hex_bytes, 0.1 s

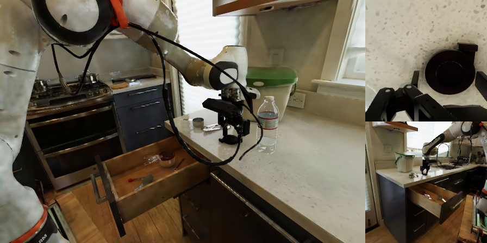R 170 369 633, 1 100 0, -53 0 85, 77. Camera 380, -3 40 92, 100 8 0

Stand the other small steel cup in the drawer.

81C87E78B80F804892257
